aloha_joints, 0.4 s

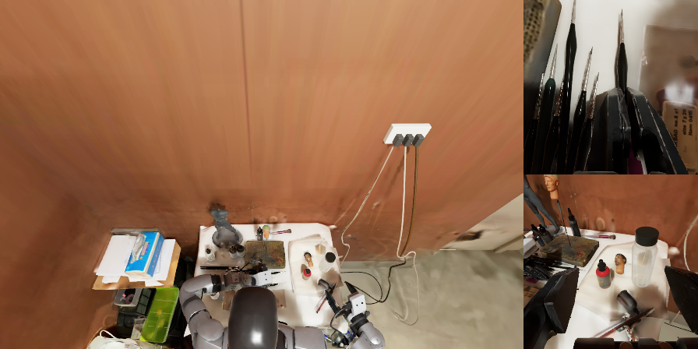R joints 15 -15 -70 -38 23 47 79, 171 -281 184, 90 37 -25, 37 -93 -6, 80. L joints -66 47 -83 -14 -58 35 -3, 225 -28 11, 11 -63 -77, -98 -18 1, 4. Camera -54 -10 1087, 65 1 -76, 1 -100 0
[-1.145, 0.817, -1.445, -0.237, -1.010, 0.606, -0.058, 0.06, 0.255, -0.258, -1.219, -0.665, 0.395, 0.815, 1.386, 1.00]

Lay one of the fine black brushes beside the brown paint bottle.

[-1.193, 0.860, -1.404, -0.304, -1.083, 0.666, -0.052, 0.00, 0.255, -0.258, -1.219, -0.665, 0.395, 0.815, 1.386, 1.00]
